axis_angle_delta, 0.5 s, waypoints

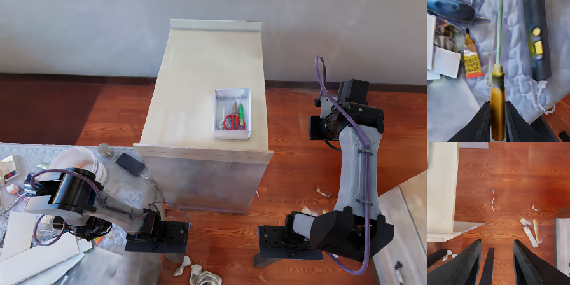R 275 -279 463, 48 -1 -88, -1 -100 1, 31. L 33 479 112, 16 22 -96, 73 -69 -3, 13. Camera -163 28 1071, 53 2 -85, 4 -100 0

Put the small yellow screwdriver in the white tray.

right position: 0.0 0.0 0.0; rotation: 0.62 -0.36 0.70 0.1; gripper: 3.2
left position: 8.2 -6.9 17.6; rotation: -0.21 0.03 -0.98 13.2; gripper: 0.0
